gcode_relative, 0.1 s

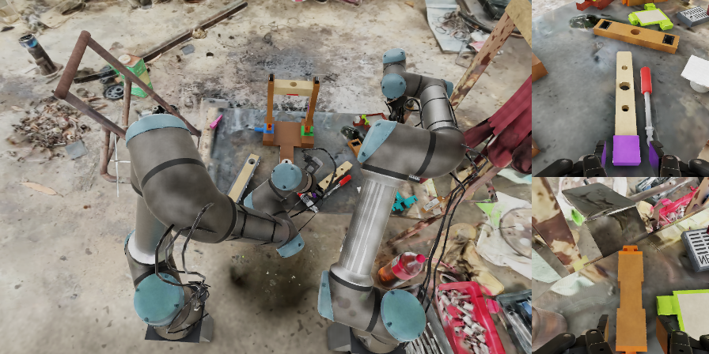R 759 -484 87, -21 -37 -90, -87 49 0, 52. L 445 -124 73, 41 -41 -81, -71 -71 0, 49. Camera -135 47 1015, 54 1 -84, 6 -100 2

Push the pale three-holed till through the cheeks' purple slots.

T1 G91 G1 X-0.2 Y0.3 Z-0.7 A0.0 B0.0 C0.0 S51.8
T2 G91 G1 X0.2 Y-0.1 Z-2.7 A0.0 B0.0 C0.0 S49.0
